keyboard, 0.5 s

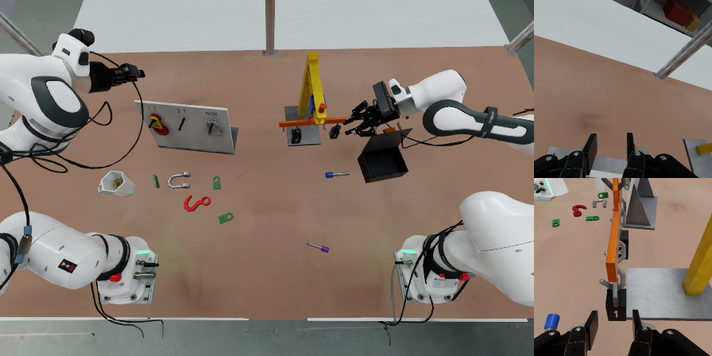R 293 793 503, -79 61 -7, -8 1 100, 41. L -409 591 564, 34 67 66, 90 -44 -2, 35. Camera 935, -1 93 36, 100 1 0

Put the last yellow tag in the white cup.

L> d20 f19 s29 k7 e8 j5
